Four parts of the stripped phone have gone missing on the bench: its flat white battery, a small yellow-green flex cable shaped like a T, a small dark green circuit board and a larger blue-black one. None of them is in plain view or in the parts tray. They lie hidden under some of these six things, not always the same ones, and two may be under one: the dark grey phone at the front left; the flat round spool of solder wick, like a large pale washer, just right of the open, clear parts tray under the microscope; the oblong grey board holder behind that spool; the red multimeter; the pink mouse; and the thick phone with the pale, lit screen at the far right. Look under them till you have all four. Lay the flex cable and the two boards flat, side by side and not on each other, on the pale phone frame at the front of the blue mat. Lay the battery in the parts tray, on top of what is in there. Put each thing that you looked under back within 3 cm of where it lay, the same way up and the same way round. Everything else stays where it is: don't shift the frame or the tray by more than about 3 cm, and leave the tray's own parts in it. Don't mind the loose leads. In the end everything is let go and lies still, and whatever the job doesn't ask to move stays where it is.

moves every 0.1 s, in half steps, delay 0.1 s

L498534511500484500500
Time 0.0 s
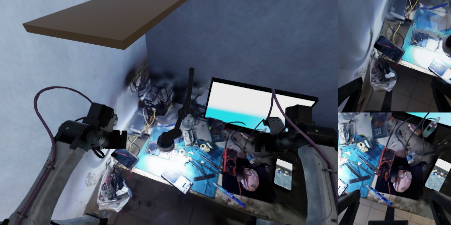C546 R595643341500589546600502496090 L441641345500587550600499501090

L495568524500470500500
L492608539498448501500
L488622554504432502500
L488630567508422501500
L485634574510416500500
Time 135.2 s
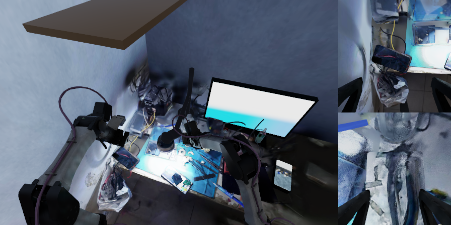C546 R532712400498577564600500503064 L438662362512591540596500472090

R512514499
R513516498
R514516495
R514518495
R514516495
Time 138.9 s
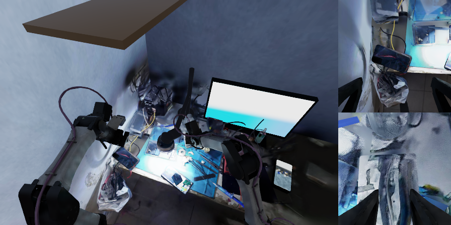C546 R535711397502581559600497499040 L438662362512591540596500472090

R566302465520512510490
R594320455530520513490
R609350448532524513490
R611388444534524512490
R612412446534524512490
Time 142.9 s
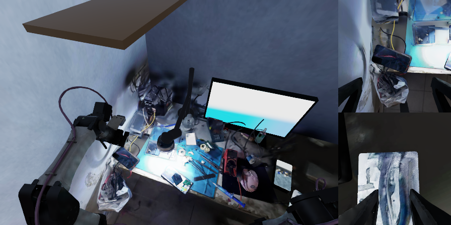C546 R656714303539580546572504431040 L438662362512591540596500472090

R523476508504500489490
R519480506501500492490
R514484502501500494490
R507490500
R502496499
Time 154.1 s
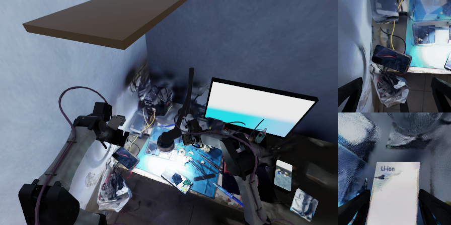C546 R530717401487583554598503520063 L438662362512591540596500472090

R510510490495502496481
R510510490495502496490
R510510490495502496490
R510510490495502496490
R510510490495502496490
R510510490495502496490
R510510490495502496490
R508510491495502496490
R510510490495502496490
R508510491495502496490
R510510490495502496490
R508474491495502496490
R508436491495502496490
R507398470495504496490
R500362450
R481356412504504502490
R459354388517504510490
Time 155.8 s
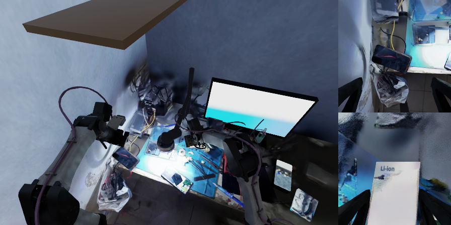C546 R536716392495590543599497517063 L438662362512591540596500472090

R436370375526504515490
R423390375532506519490
R423406388534510522490
R426416395535512524490
R417418402536514528490
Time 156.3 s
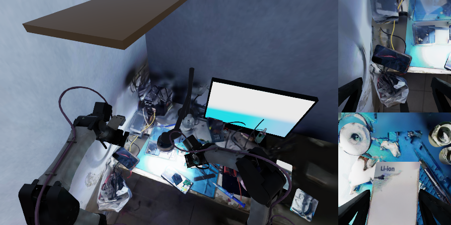C546 R534711356503593538598490517063 L438662362512591540596500472090

R407420403536516531490
R381424409534518532490
R367434410531520532490
R338442444527522532490
R316448475524524532490
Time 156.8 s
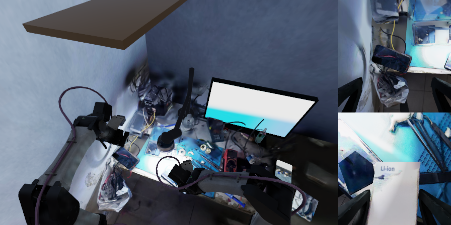C546 R521710329505589545598487515063 L438662362512591540596500472090

R298452521520524533490
R295450544520522533490
R310450563516518531490
R322450569515514526490
R357450573512508523490
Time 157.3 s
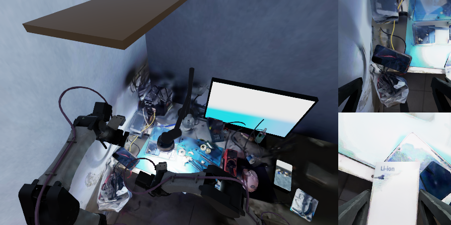C546 R488714333507587548599490503063 L438662362512591540596500472090

R386450578511506522490
R420448577510506520490
R436446581510504520490
R443448568510502520490
R444452555510498520490
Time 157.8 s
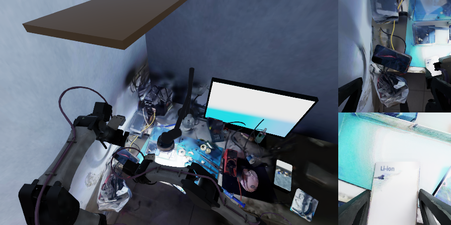C546 R475717347509587549600492497063 L438662362512591540596500472090

R448464537510496520490
R455476524509496518490
R458476514509496518490
R457474512509496518490
R457474512509498518490
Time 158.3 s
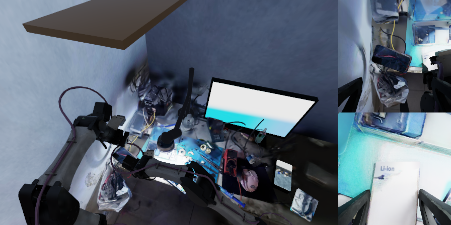C546 R473716351508586550600492497063 L438662362512591540596500472090

R458474511509498518490
R458474511509498518490
R458474511509498518490
R460476510508498517490
R464476509506498515490
R471476504505498514490
R478476501503498510490
R484476499500498507490
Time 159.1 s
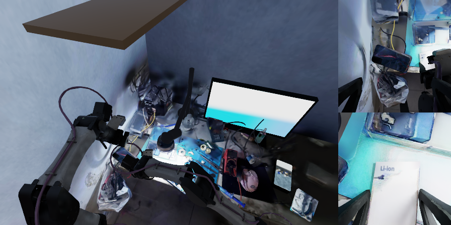C546 R470717353505585552600497497063 L438662362512591540596500472090

R492478499
R494480499
R499484498
R499484498
R499484498
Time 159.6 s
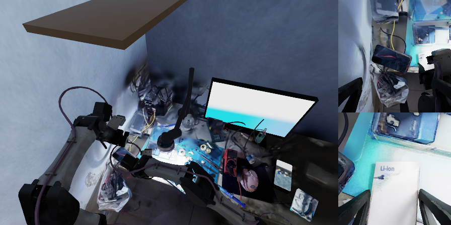C546 R469716353503585552600499497063 L438662362512591540596500472090

R498484501
R498484501
R498486501
R498486501
R498486501
R498488501
R498492501
hold
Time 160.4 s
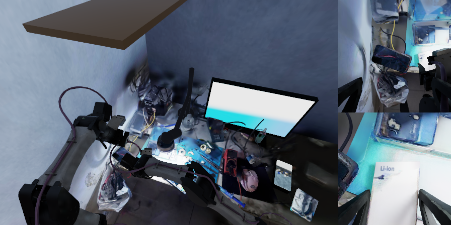C546 R469714353502585552600500497063 L438662362512591540596500472090

hold
R502504499
R502504499
R502504499
R503504500
hold
R502504499
hold
R502504499
R504512499
R506522498
R505528496
R500524500
R496516501502500503520
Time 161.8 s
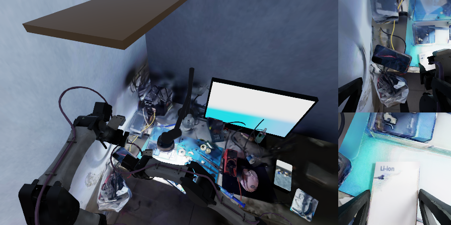C546 R470716353503586551600498497063 L438662362512591540596500472090

R497514502502500503520
R498512501501500502516
R498510501
R500510500
R500510500
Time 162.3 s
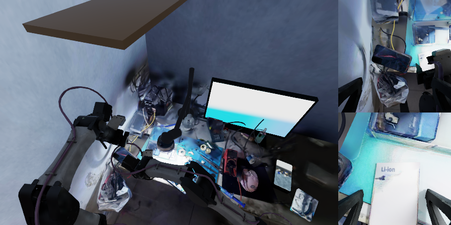C546 R469717353502585552600500497081 L438662362512591540596500472090

R500510500
R502510499
R502510499
R503510498
R503510498
R503510498
R502508499
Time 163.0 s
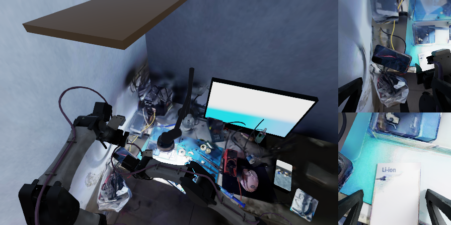C546 R469717353501585553600500497081 L438662362512591540596500472090

R503508498
R503508498
R503508498
R503470498
R504432499
R503408488
R502390476501502502500
R524402429504508502500
R541416389506514505500
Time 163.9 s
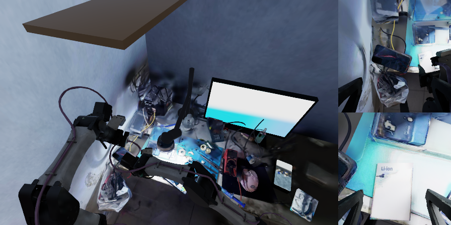C546 R471710351503586551600498497081 L438662362512591540596500472090

R586438378508518504500
R615452396511522504500
R640464437513528508500
R646466468517530512500
R646468481518530514500
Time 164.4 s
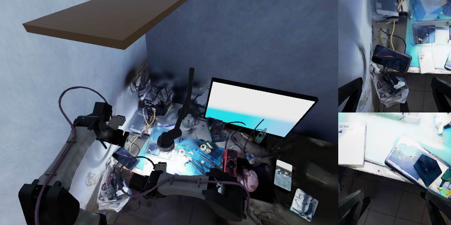C546 R493704327512586551599492490081 L438662362512591540596500472090

R646470485518528514500
R647472489517528512500
R652476489516526511500
R650480487514526509500
R654482485515524506500
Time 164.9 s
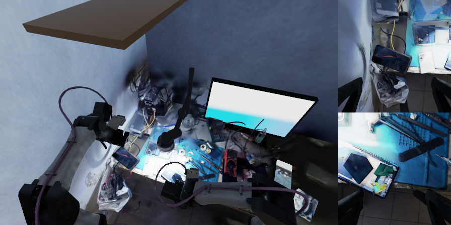C546 R527702321517583552597496475081 L438662362512591540596500472090

R656484485514524505500
R660486483514524502500
R664486482513522500494
R669488478511520494494
R675490473507518490494
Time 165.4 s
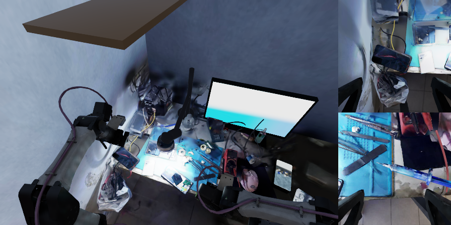C546 R560700316520581555591505460078 L438662362512591540596500472090

R677492469504516485500
R678496464500512480495
R617500469493498480500
R548508477483482480500
R487510492479464486500
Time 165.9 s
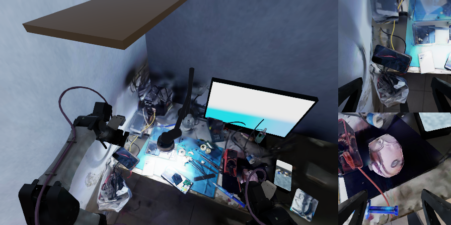C546 R595698311535575556578509439070 L438662362512591540596500472090

R482508499486474495500
R490502500494486499500
R493502500496492501500
R496500501
hold
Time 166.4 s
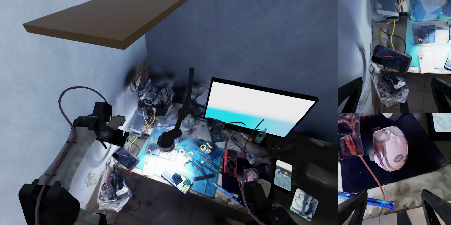C546 R592699311531578555587500450070 L438662362512591540596500472090

hold
hold
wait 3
R501496502
R501496502
R498496501
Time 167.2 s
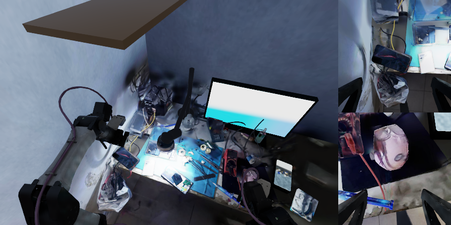C546 R592699310531578554587500451070 L438662362512591540596500472090

R498496501
R498496501
R521484512503504500493
R542474523503506500493
R587472542504508499500
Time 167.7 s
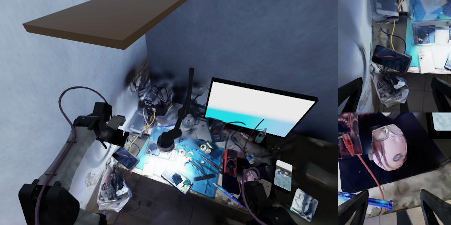C546 R595699310533579552584501446066 L438662362512591540596500472090

R607476562506496498500
R624482565508486497500
R628476571515476494500
R638466554524474485500
R651460534526480481500
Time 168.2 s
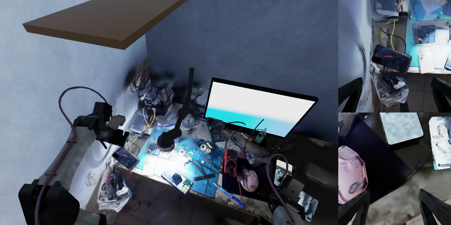C546 R620701311537585539571501429064 L438662362512591540596500472090

R649464498523484478500
R642470473519486478500
R624482455516486478500
R606492445513486480500
R567510470510484483500
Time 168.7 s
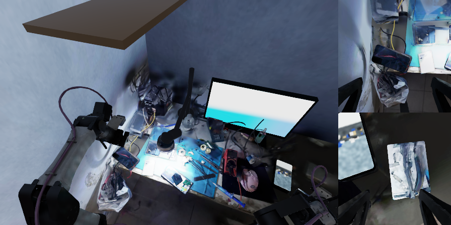C546 R648701302541581542566505425064 L438662362512591540596500472090

R536522495508482484500
R512514516506482485500
R503506518507486490500
R496500515507488492500
R495500514506490495500
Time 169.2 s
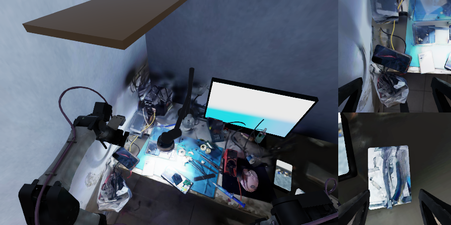C546 R656704298544578544569503428064 L438662362512591540596500472090

R491502512505492496500
R490504510504492499500
R492504509504494499500
R495502506
R495502504
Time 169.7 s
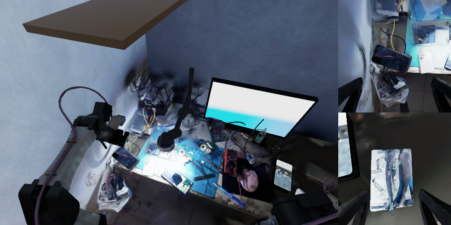C546 R655704299544576547571503430064 L438662362512591540596500472090

hold
hold
hold
hold
R517514512498502501500
R532530526496504501500
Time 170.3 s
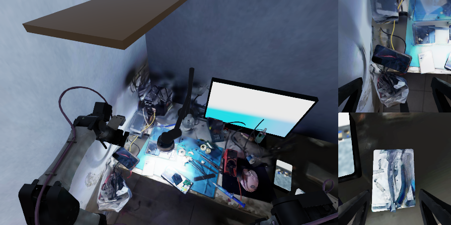C546 R655705300543576549572503431064 L438662362512591540596500472090

R536542525496506501500
R539536518496508495500
R541520504497510490500
R533516500497508490500
R522508499497506492500
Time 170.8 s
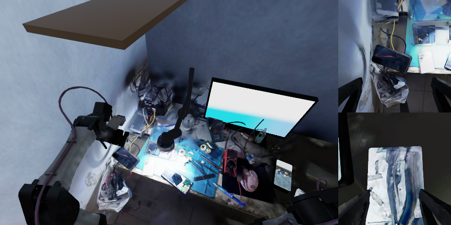C546 R658714303541578548572505431064 L438662362512591540596500472090

R513504498496506495500
R509500498498506497500
R506502498496506498500
R503504498
R502504496
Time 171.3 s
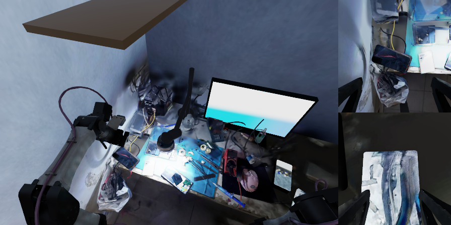C546 R660714303544576548571503430064 L438662362512591540596500472090

R502504496
R500502497
hold
hold
hold
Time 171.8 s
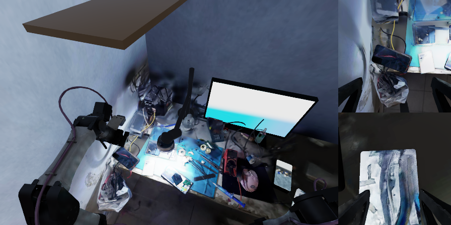C546 R660715303545577545570501428064 L438662362512591540596500472090

hold
R500500500500498500460
R500502500500498500460
R500502500500498500475
R500502500503498500481
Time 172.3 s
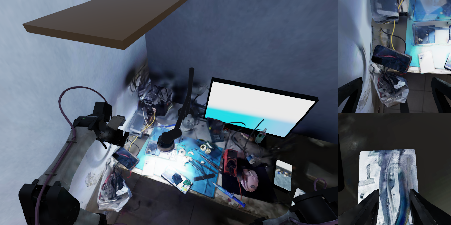C546 R660715303545577545570501428039 L438662362512591540596500472090

R500502500503498500481
R498502501501498502481
R498502504
R498502504
hold
R498464501
R498426501
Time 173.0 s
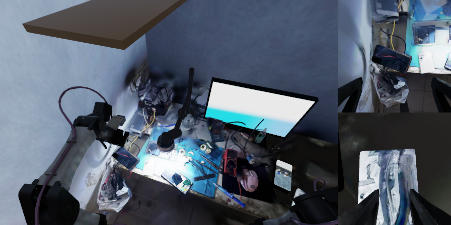C546 R660715303545577545570501429039 L438662362512591540596500472090

R492390509
R492358516502496493490
R462368549503490490490
R419396576502484493490
R382436596502480499490
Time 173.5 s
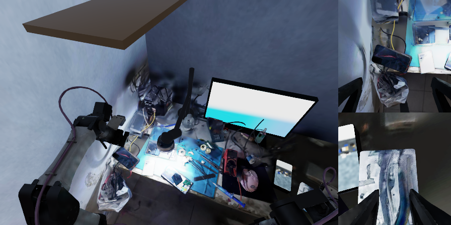C546 R655697307542577547573501432039 L438662362512591540596500472090

R370460593501484502490
R372478586500488503490
R381480585500492500490
R393474588504496495490
R400470590507500492490
